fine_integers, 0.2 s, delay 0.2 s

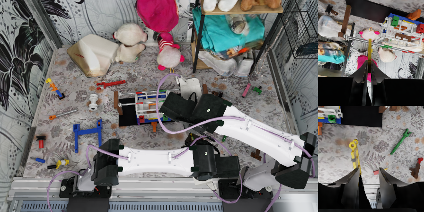R 189 -107 247, 63 -7 -77, 13 -97 20, 34. L 144 -99 191, 64 -1 -77, -22 96 -20, 5. Camera -157 -10 963, 49 3 -87, 1 -100 -3
18905,-10653,24728,28157,2881,9934,3389,14395,-9865,19109,-3573,24282,-1474,467

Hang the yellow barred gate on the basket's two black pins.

18911,-9148,24101,28379,3387,10284,3358,14396,-9893,18898,-3550,24283,-1408,0
